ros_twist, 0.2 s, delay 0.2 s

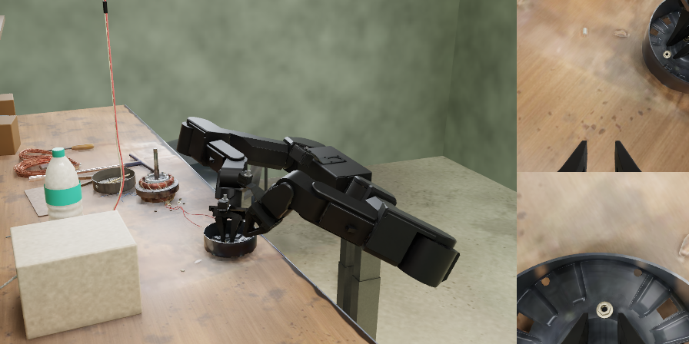R 477 137 35, 23 41 -89, 87 -49 0, 18. L 473 306 142, 41 -49 -77, -77 -64 -1, 18. Base. Camera 886 1508 750, -32 -88 -34, -94 34 0

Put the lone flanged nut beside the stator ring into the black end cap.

right_twist: {linear: {x: -0.018, y: -0.043, z: 0.166}, angular: {x: 0.04, y: -0.07, z: 0.02}}
right_gripper: {position: 0.018}
left_twist: {linear: {x: 0.000, y: 0.000, z: 0.000}, angular: {x: 0.00, y: 0.00, z: 0.00}}
left_gripper: {position: 0.018}
cmd_vel: {linear: {x: 0.000, y: 0.000}, angular: {z: 0.00}}
